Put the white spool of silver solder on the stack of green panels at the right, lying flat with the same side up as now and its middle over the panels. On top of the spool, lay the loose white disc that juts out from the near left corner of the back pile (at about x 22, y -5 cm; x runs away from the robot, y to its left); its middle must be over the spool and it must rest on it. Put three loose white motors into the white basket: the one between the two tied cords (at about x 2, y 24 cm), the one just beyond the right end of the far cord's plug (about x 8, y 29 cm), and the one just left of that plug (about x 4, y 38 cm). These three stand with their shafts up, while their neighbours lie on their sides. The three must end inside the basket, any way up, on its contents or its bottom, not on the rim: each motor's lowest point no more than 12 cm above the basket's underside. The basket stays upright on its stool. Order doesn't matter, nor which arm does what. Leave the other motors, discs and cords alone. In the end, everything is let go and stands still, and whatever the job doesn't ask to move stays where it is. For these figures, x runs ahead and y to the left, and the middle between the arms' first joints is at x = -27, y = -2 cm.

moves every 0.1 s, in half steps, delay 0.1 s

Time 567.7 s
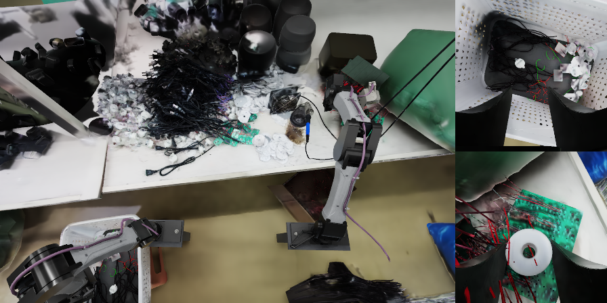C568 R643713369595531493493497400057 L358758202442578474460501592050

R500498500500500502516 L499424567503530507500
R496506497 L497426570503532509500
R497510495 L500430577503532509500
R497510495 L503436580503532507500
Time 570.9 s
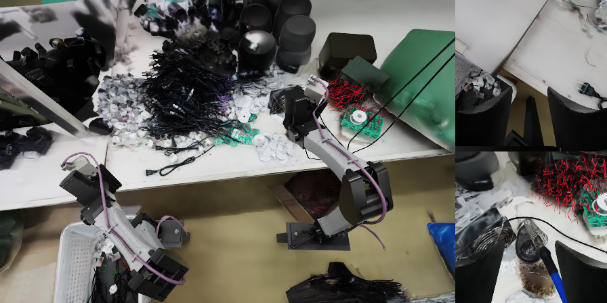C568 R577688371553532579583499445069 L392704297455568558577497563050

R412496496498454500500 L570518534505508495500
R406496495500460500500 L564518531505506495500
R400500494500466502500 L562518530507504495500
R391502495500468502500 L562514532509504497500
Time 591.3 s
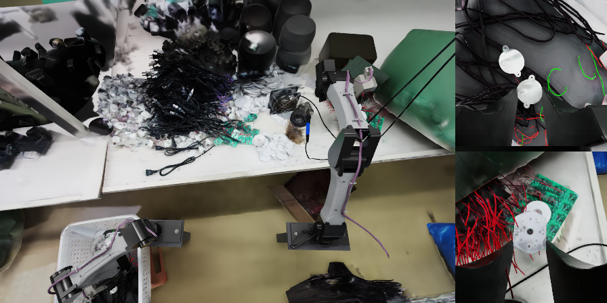C568 R623696371589545507508500400044 L361820201451574454432500573033

R503518494 L504506499500498500518
R500510498 L498502498500498502518
L496500497500500502516
hold
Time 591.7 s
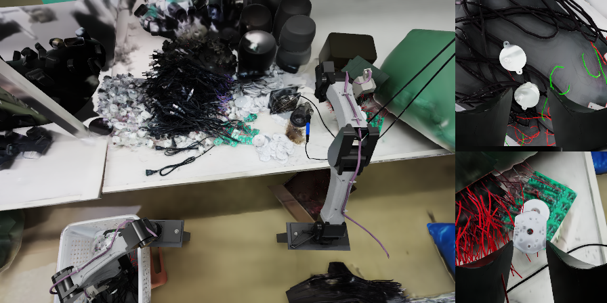C568 R624698370589545505507498400044 L362821201451574454431500572049

hold
hold
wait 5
R523512498500508500490 L499470506500504500500
R545522495500514500490 L498440510500508500500
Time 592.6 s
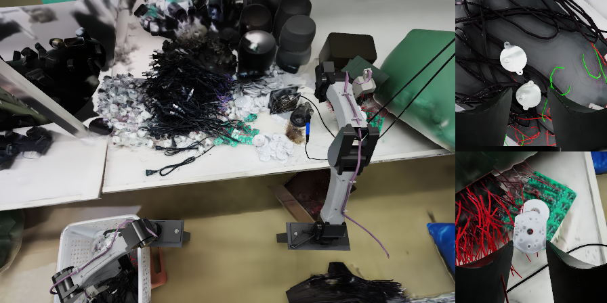C568 R624698370589545505507497400044 L362821201451574454431500572050

R551522498502516500490 L494430509500510500500
R547520499504516501490 L474410498497512504500
R536516504506512499490 L462396494495516507500
R532518505508512499490 L468390499497518506500
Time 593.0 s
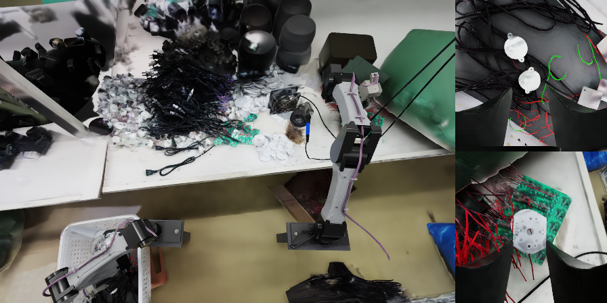C568 R633703368589546496498495400044 L365813203452576456432500574050

R524512504506508499490 L473416502497516504500
R513512506506504499490 L479420507500516502500
R505510507 L486416514500516500500
R499516506 L485400516500518500500
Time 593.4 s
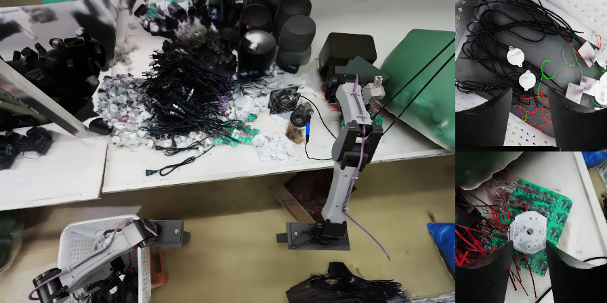C568 R636706368589546493493497400044 L363800203449576459437500577050

R498518500 L477416506497516504500
R498512498 L477416506497516506500
R498508500 L487416518500518502500
R498508498 L490404523500520500500
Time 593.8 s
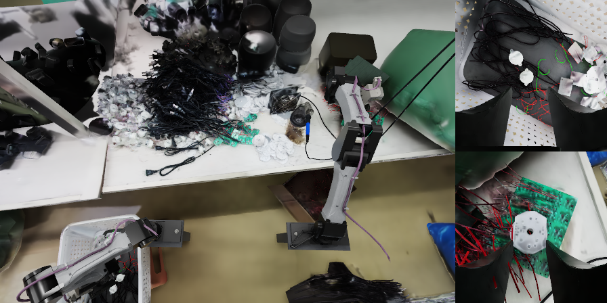C568 R636708369589546493493498400044 L363788204448576462441500580050

R498508498 L482418513497518504500
R498506498 L477418519497520506500
L487418532500524502500
L488406539500526502500
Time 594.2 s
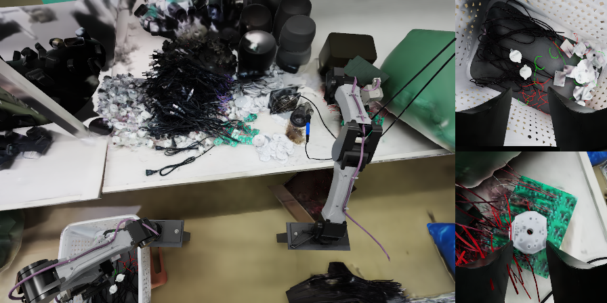C568 R636709368589546493493498400044 L363777207446577466446500584050

L481422527497522506500
L483424532497524508500
L494426548500528502500
L497414556500532502500
